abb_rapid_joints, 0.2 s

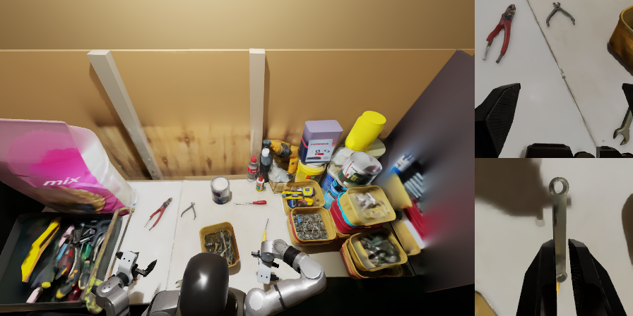R joints -101 -89 112 -27 -14 -33 53, 168 -185 98, -8 3 -100, 16 99 1, 9. L joints 23 39 73 -46 -19 72 -79, 160 291 187, 76 -27 -59, -31 -95 4, 82. Camera -50 -61 1051, 66 0 -75, 3 -100 2
T_ROB_R: MoveAbsJ [-100.6,-88.6,112.2,-27.1,-14.4,-33.2,53.2], vmax, fine, tool0;
T_ROB_R: g_MoveTo 9.0;
T_ROB_L: MoveAbsJ [22.7,38.7,73.3,-46.0,-18.6,71.5,-79.3], vmax, fine, tool0;
T_ROB_L: g_MoveTo 82.2;

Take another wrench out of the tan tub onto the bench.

T_ROB_R: MoveAbsJ [-95.6,-91.6,114.8,-24.4,-23.5,-36.1,46.0], vmax, fine, tool0;
T_ROB_R: g_MoveTo 0.0;
